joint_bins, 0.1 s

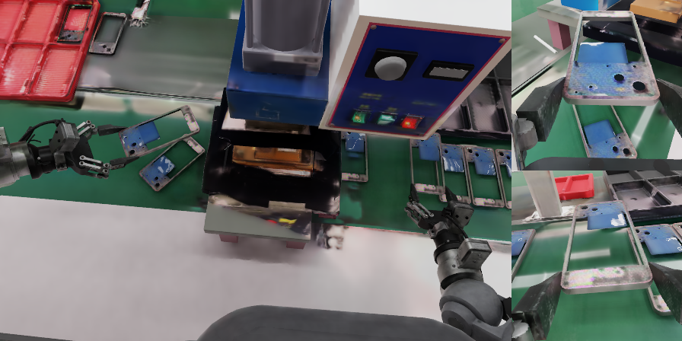R joints -67 5 -13 125 68 21 43, 465 -326 58, 93 2 -36, 2 -100 0, 77. L joints -38 2 88 -90 -71 -12 57, 454 349 170, 49 -80 -35, -86 -52 -1, 76. Camera 91 43 878, 42 4 -91, 10 -100 0

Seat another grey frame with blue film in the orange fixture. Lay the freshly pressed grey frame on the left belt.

128 128 128 128 128 128 128 183 129 129 129 129 127 127 128 183
